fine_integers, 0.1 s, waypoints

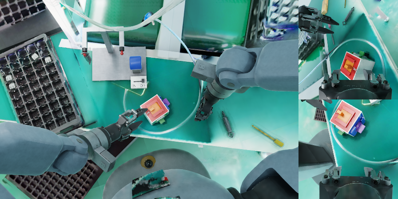R 239 -218 106, -18 24 -95, 72 -63 -29, 55. L 288 -41 105, 21 -75 -63, -48 49 -73, 57. Camera 154 -17 1129, 17 -6 -98, -33 -94 0
23939,-21834,10641,-25968,-11625,916,5538,28835,-4112,10487,8385,-26851,13354,5680

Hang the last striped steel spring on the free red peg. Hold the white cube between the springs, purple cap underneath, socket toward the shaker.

22006,-24337,9641,-27686,-9021,1732,3767,28967,-3734,10087,5304,-28514,14062,7021
